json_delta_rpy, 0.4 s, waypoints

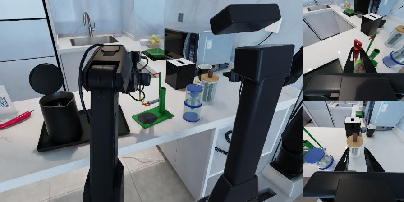R 351 -315 208, 97 0 -26, 0 -100 0, 41. L 473 67 207, 81 -52 -28, -55 -83 -2, 16. Camera -278 333 533, 80 -34 -49, -39 -92 0

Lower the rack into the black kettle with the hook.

{"right": {"position": {"x": 0.2, "y": -0.1, "z": 0.0}, "rotation": {"roll": -0.1, "pitch": -0.1, "yaw": 0.1}, "grip": 0.41}, "left": {"position": {"x": 12.4, "y": -45.1, "z": -33.2}, "rotation": {"roll": 0.7, "pitch": 1.7, "yaw": 0.0}, "grip": 0.00}}
